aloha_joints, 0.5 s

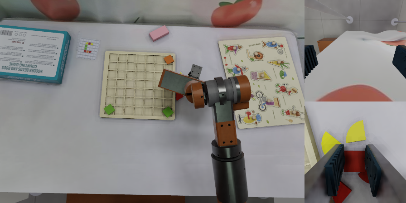R joints 122 -95 -99 -81 -11 93 27, 532 -235 20, 38 -14 -91, -34 -94 0, 23. L joints -68 19 -145 130 -125 -103 35, 262 466 350, -1 2 -100, 100 -1 -1, 88. Camera 321 -107 656, 24 -2 -97, -2 -100 2
[-1.187, 0.337, -2.532, 2.262, -2.175, -1.789, 0.609, 1.00, 2.138, -1.663, -1.727, -1.418, -0.198, 1.626, 0.476, 0.26]

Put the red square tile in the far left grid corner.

[-1.187, 0.343, -2.532, 2.253, -2.176, -1.790, 0.613, 1.00, 2.169, -1.668, -1.723, -1.479, -0.199, 1.711, 0.459, 0.22]
